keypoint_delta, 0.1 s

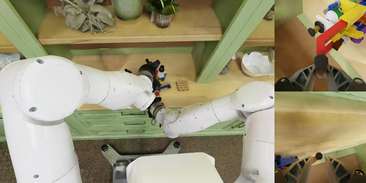R 27 773 431, -44 48 76, -90 -25 -36, 26. L 63 597 498, 22 49 84, -65 72 -25, 15. Camera 809, 0 87 50, 100 0 0

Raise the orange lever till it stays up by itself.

R497504506506501501497498498 L500500500510489504491511496
